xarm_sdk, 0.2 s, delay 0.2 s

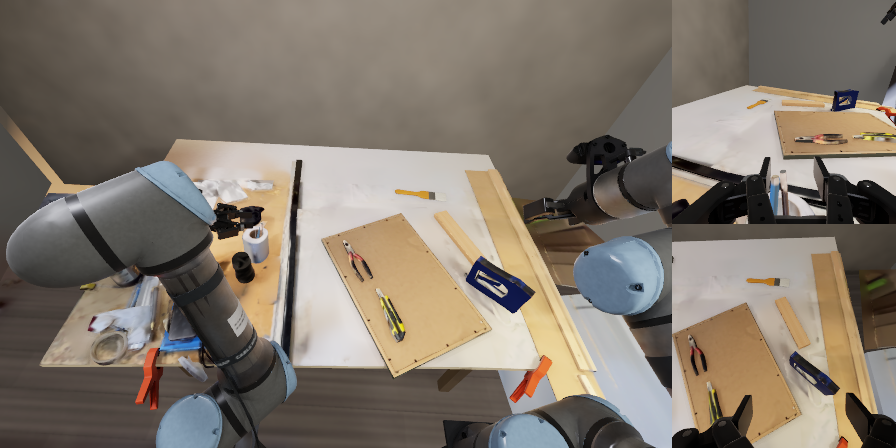R 372 -370 429, 48 -1 -88, 0 -100 1, 88. L 553 332 174, 29 -93 -23, -95 -31 8, 46. Camera -86 56 899, 66 1 -75, 5 -100 3
right.set_servo_cartesian([371.7, -369.8, 429.0, 179.0, -28.8, 0.5])
right.set_gripper_position(850)
left.set_servo_cartesian([552.9, 331.8, 173.6, 160.1, -76.1, -52.4])
left.set_gripper_position(445)

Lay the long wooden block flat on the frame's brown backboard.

left.set_servo_cartesian([552.5, 332.8, 176.7, 160.7, -76.0, -52.9])
left.set_gripper_position(442)
